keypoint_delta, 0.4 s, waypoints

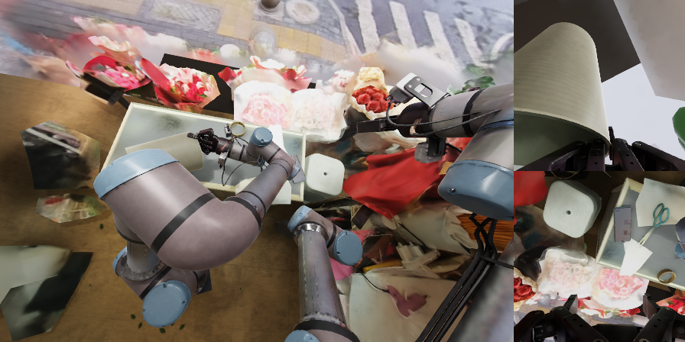R 367 363 252, -9 89 45, -98 1 -22, 87. L -209 589 303, -96 -12 25, 22 -88 43, 7. Camera 773, 10 96 27, 99 -11 0

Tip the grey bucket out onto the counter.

L489519518500497492501482494
